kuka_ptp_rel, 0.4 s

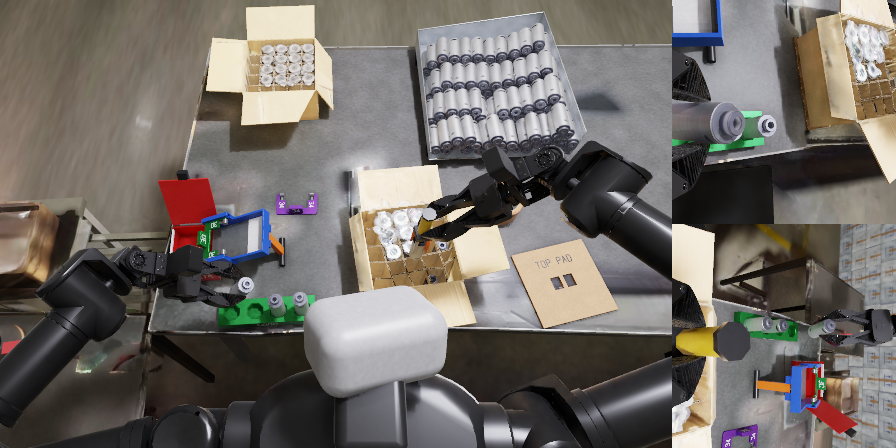R joints 47 -114 -46 -109 -69 6 61, 398 -132 290, -12 79 -61, 99 15 0, 22. L joints 85 76 77 -131 38 12 -58, 314 245 176, 10 -68 -73, -99 -2 -12, 32. Camera -38 29 1153, 46 2 -89, 1 -100 -1

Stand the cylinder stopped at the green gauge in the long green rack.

R: GRIP(0.0)
L: PTP_REL {A1 5.19, A2 1.63, A3 -17.17, A4 8.37, A5 6.64, A6 -15.98, A7 18.87}
L: GRIP(0.0)
